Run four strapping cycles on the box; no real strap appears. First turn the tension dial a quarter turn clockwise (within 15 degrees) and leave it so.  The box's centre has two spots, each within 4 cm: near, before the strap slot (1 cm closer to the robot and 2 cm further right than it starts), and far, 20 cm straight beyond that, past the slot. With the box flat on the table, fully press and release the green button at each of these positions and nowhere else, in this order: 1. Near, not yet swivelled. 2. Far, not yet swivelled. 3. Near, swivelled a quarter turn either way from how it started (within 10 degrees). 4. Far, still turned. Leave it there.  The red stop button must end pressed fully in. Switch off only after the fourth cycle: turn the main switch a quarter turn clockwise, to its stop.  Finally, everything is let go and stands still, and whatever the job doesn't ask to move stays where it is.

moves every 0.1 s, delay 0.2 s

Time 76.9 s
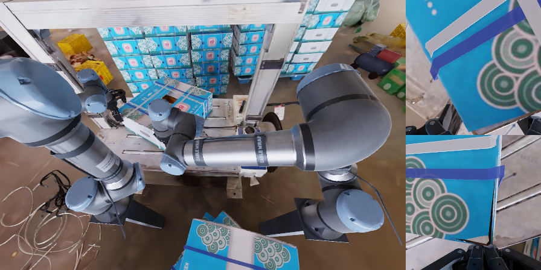C553 R448658350483597517586523455000 L365659407491598517548520414088

R501498510 L499494507
R501498511 L499494507
R501499512 L500494508
R502499512500500499500 L500494509
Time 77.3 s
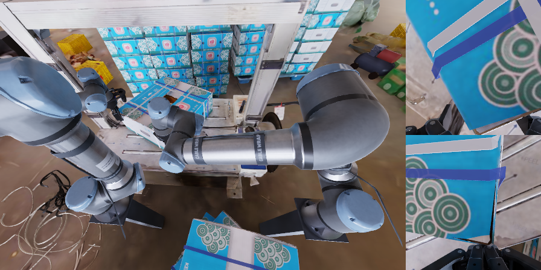C553 R448657351483597516586523455000 L365659409491598517548520415088

R502499514 L500494510
R503500515500500498500 L501495510
R503500516 L501495511
R504500517499500498500 L501495512
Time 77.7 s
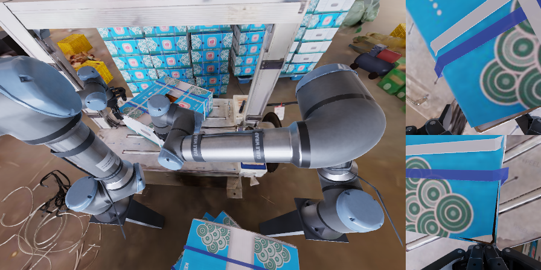C553 R447656353484597516586522455000 L365658411491598517548520415088

R504500518 L501495513
R504499519499500498500 L501494513
R500500500500500500500 L500500500
L500500500
